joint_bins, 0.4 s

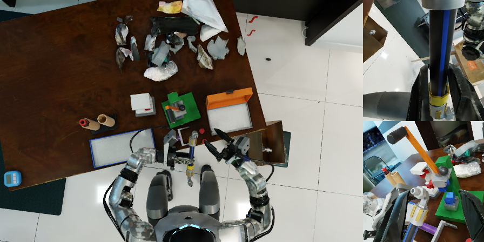R joints -6 -41 -11 -27 71 34 20, 302 -101 220, 72 70 3, 64 -64 -44, 56. L joints -38 33 -35 16 -67 45 -58, 226 -33 119, -12 -99 -7, -54 1 84, 17. Camera 261 5 1189, 10 -1 -99, -5 -100 0

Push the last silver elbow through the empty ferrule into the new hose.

128 128 128 128 128 128 128 187 128 128 128 129 128 127 128 0
